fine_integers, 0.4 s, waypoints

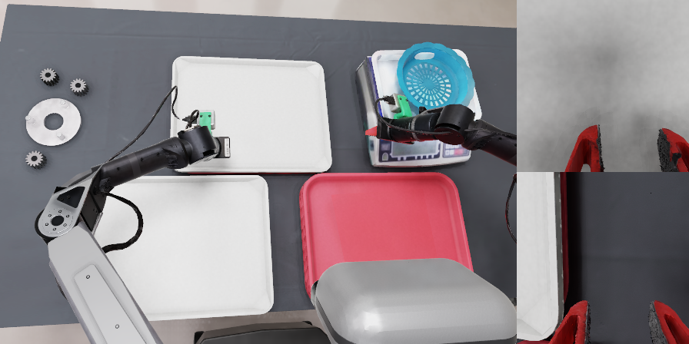R 518 -231 138, 29 29 -91, -3 -95 -31, 24. L 509 190 75, 30 -13 -94, -4 -99 12, 24. Camera 183 206 1010, 27 -14 -95, -7 -99 13
51827,-23141,13800,-27986,1030,-4042,2372,50924,19013,7456,29776,-239,4627,2398

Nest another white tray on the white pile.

60573,-15994,8055,-27233,1110,-3070,2482,61476,27367,6589,30815,-416,5275,2522
